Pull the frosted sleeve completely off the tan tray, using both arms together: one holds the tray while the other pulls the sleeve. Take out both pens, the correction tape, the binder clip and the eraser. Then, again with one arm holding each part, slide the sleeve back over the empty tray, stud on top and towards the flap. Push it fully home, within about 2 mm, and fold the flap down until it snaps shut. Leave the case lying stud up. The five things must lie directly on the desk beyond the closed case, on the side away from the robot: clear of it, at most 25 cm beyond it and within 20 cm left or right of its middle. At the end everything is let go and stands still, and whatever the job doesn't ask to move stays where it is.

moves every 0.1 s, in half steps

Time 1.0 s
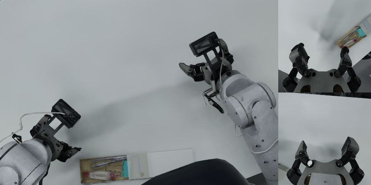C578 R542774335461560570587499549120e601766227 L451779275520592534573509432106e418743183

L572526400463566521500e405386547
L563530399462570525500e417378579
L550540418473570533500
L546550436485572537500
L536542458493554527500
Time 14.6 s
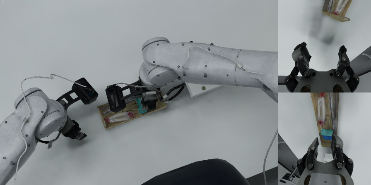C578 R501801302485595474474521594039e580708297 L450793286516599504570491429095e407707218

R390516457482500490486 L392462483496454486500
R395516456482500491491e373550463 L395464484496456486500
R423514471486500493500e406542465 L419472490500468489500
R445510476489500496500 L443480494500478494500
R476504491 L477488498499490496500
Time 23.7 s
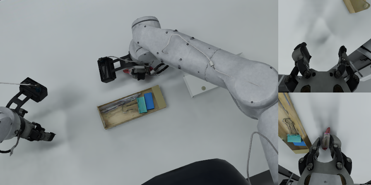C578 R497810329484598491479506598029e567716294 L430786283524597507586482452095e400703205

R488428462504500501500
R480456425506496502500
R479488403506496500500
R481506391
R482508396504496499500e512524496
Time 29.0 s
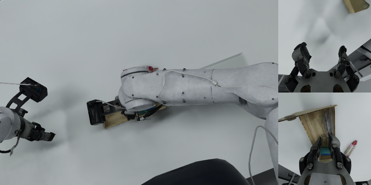C578 R490813301483599497479499598023e572719294 L430786283524597507586482452095e400703205

R496490494
R488458498
R478430503
R452426534508500503490
R436442554513500505490
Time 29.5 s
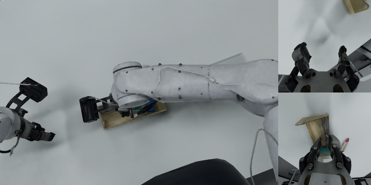C578 R485803303484599498478498598023e568715294 L430786283524597507586482452095e400703205

R423468574518500504490
R416488587520500505490e420510474
R422516581518500504490e416526462
R432538567513502505490
R461558537508502503490
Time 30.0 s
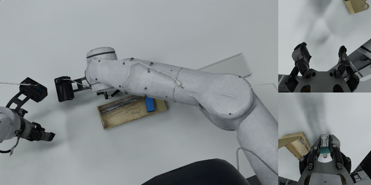C578 R467805322480597512478483596023e550718287 L430786283524597507586482452095e400703205

R488566515
R503550503
R502524501
R497504501
hold
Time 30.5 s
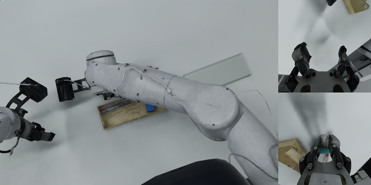C578 R466813323480597513479483596023e545722283 L430786283524597507586482452095e400703205

hold
hold
R498500499500500500514
R500500500500500500505
hold
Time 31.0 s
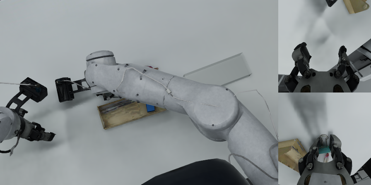C578 R466813323480597513478483596029e545722283 L430786283524597507586482452095e400703205

hold
hold
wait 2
R499472502
R499446502
R523444478508496503500
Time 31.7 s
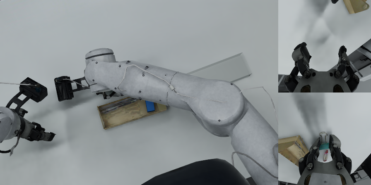C578 R467807322480597514478481596027e549719286 L430786283524597507586482452095e400703205

R530468470508496503500
R554476443509490503500
R572486428515490505500
R590504407518486504500
R572512424512488502500e580522507
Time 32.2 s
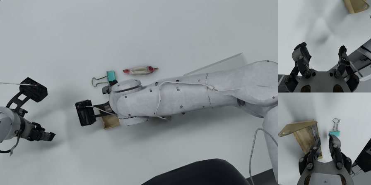C578 R482804307475594525472468591027e571717295 L430786283524597507586482452095e400703205

R549510447506492500500e553522500
R521504478
R506500489
hold
hold
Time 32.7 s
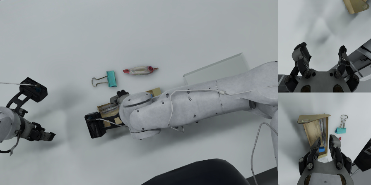C578 R486804302474593526471467590027e577719295 L430786283524597507586482452095e400703205

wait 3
R500508500500500500492
R500516500500500500492
R500514500500500500488
R501516498500498500492
R499518497499498502495
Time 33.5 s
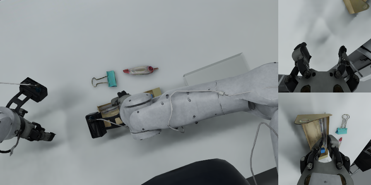C578 R487807303474593526470466589013e576720294 L430786283524597507586482452095e400703205

R501514498
R501514498
R500518500
R501514498
R499514497
